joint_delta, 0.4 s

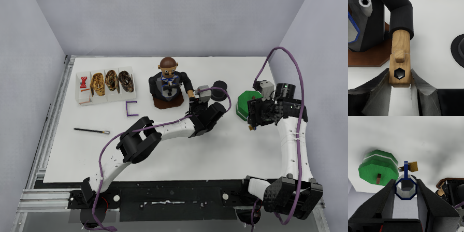R joints -13 67 65 -56 -16 -24, 265 -333 182, 55 15 -82, -27 96 0, 36. L joints -60 137 104 -2 -67 -34, 411 -107 87, 96 19 -23, 19 -98 1, 26. Camera -170 17 962, 50 -3 -87, -2 -100 3

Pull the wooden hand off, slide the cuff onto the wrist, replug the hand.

R500500500500500500464 L496484502447523474499
